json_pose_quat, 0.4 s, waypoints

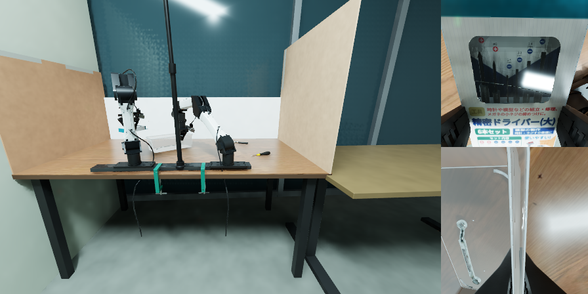R 386 72 86, 9 6 -99, -82 -56 -10, 6. L 186 338 198, 6 -3 -100, -51 -86 -1, 74. Camera -893 -193 369, 97 -2 -26, -2 -100 0
{"right": {"position": [0.386, 0.072, 0.086], "rotation": [0.045, -0.884, 0.465, -0.025], "gripper": 0.006}, "left": {"position": [0.186, 0.338, 0.198], "rotation": [0.006, 0.964, -0.263, 0.031], "gripper": 0.074}}

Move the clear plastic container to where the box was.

{"right": {"position": [0.391, 0.076, 0.103], "rotation": [0.057, -0.883, 0.465, -0.029], "gripper": 0.000}, "left": {"position": [0.178, 0.353, 0.198], "rotation": [0.011, 0.958, -0.284, 0.030], "gripper": 0.055}}
